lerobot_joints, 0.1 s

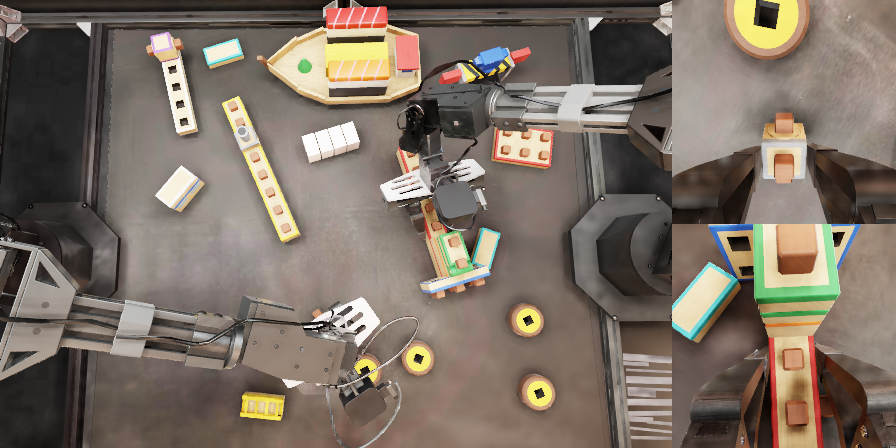R joints -27 28 15 30 81 -147, 46 -148 21, -68 -20 -71, -27 96 0, 31. L joints -15 28 0 2 63 41, -105 33 28, 0 -1 -100, -57 82 -1, 31. Camera -29 15 697, 13 0 -99, -1 -100 0
{"right_j1.pos": -27.2, "right_j2.pos": 28.2, "right_j3.pos": 15.3, "right_j4.pos": 30.1, "right_j5.pos": 81.2, "right_j6.pos": -147.5, "right_grip.pos": 53, "left_j1.pos": -15.2, "left_j2.pos": 28.3, "left_j3.pos": 0.4, "left_j4.pos": 2.1, "left_j5.pos": 62.8, "left_j6.pos": 40.8, "left_grip.pos": 52}

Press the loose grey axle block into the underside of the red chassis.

{"right_j1.pos": -27.2, "right_j2.pos": 28.2, "right_j3.pos": 15.3, "right_j4.pos": 30.1, "right_j5.pos": 81.2, "right_j6.pos": -147.5, "right_grip.pos": 0, "left_j1.pos": -15.3, "left_j2.pos": 28.6, "left_j3.pos": 0.5, "left_j4.pos": 2.2, "left_j5.pos": 62.8, "left_j6.pos": 40.7, "left_grip.pos": 0}
